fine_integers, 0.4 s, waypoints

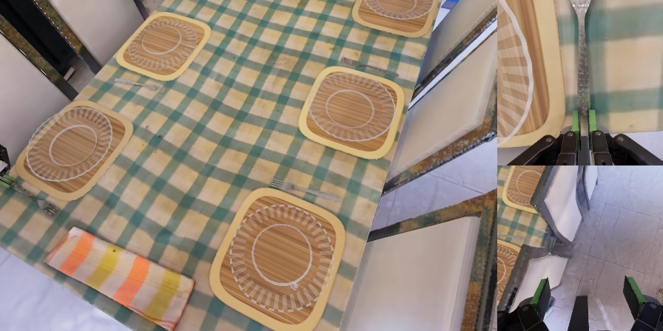R 352 -440 401, 48 1 -88, -1 -100 -2, 88. L 461 683 18, -2 -1 -100, -92 39 1, 11. Camera 240 2 665, 43 9 -90, 10 -99 -5
35242,-43985,40085,-30294,189,-7695,8758,46083,68255,1761,17184,-26089,-17,1150

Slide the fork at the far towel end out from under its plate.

35240,-43989,40086,-30295,189,-7695,8760,46010,68967,1721,17009,-26383,93,49
